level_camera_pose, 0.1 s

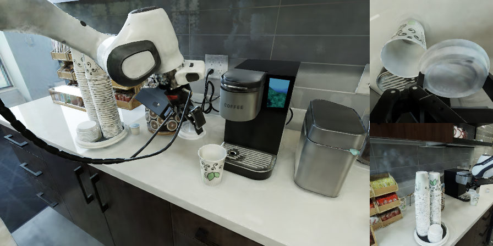R 13 300 534, 28 94 20, -57 0 82, 77. Camera 478, -1 47 88, 100 3 0
R503575383528594520443500582077

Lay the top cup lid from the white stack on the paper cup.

R507576382528594520442499582067
